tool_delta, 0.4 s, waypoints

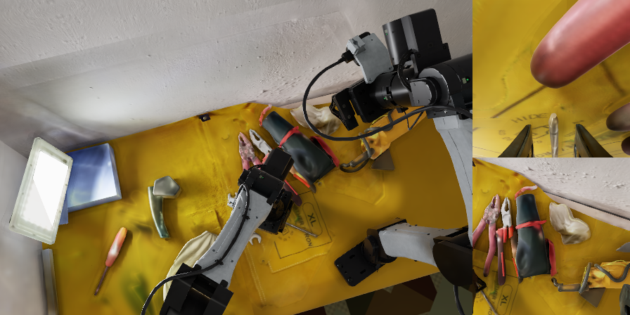R 223 632 341, -23 89 39, 85 -1 53, 98. L 112 935 159, 35 92 -16, 41 0 91, 31. Camera 950, 0 94 33, 100 0 0

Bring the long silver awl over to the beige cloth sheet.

R500500500500500500501 L503499504501500499469
